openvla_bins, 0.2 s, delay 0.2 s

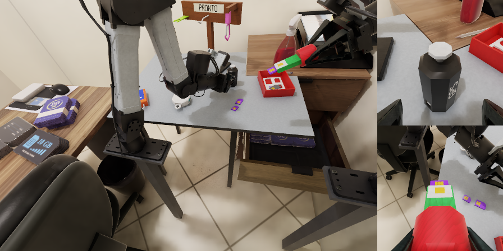R 283 -166 401, -75 42 51, 7 -72 69, 40. L 146 -192 676, 71 -30 64, 70 45 -56, 68. Camera 438, -14 -67 -73

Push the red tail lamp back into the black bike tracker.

128 128 128 128 128 128 86 133 126 132 127 127 128 177
